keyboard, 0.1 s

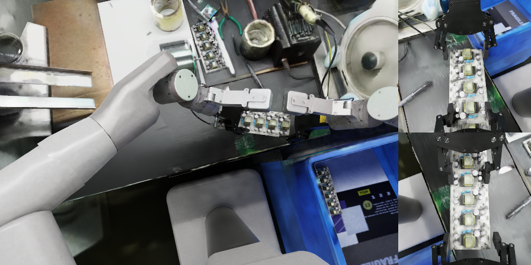R 229 666 124, -48 88 6, 14 0 99, 70. L 120 671 137, 68 72 -10, -14 0 -99, 52. Camera 773, 0 99 15, 100 0 0

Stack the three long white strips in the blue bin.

R> d1 w1 x40 L> x41
